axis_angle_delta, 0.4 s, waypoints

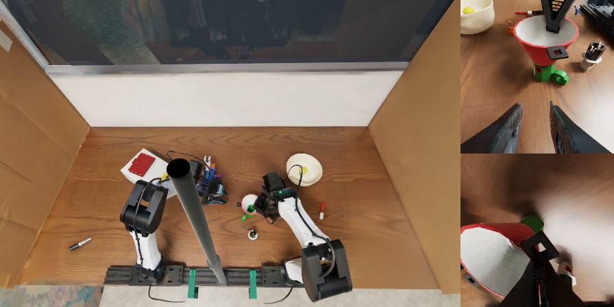R 238 -153 100, 16 27 -95, -52 -79 -31, 6. L 292 -5 88, -16 -87 -46, -98 18 0, 25. Camera -91 -44 1017, 55 2 -83, 1 -100 -1

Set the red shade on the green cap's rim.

right position: 0.0 0.0 -0.4; rotation: 0.72 0.66 0.22 0.5; gripper: 0.0
left position: 0.0 0.1 0.1; rotation: 0.80 -0.60 0.04 0.3; gripper: 2.6
